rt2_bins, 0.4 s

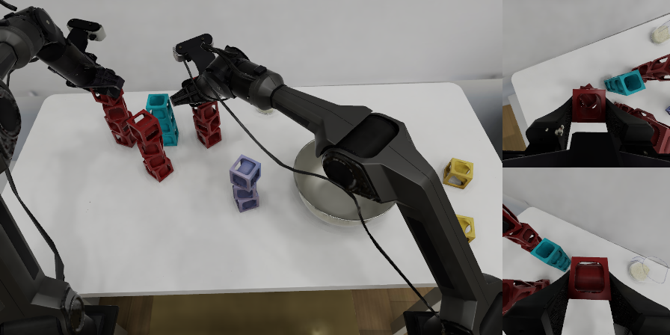R 474 119 164, 61 34 -71, 49 -87 1, 44. L 474 330 169, 38 -15 -91, -34 -94 1, 45. Camera -123 0 695, 59 2 -81, 1 -100 -2

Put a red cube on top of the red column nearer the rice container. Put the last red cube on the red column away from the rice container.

0 128 128 127 128 128 128 205 128 128 127 128 128 128 205
